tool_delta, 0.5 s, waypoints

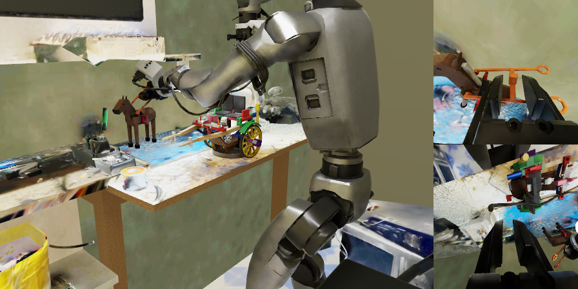R 85 68 985, 3 100 -1, -84 2 -54, 14. L -208 151 1011, -70 32 64, 45 -50 74, 27. Camera 302, 0 29 96, 100 0 0

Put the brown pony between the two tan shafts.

R500500500500500500501 L509498475499501500518
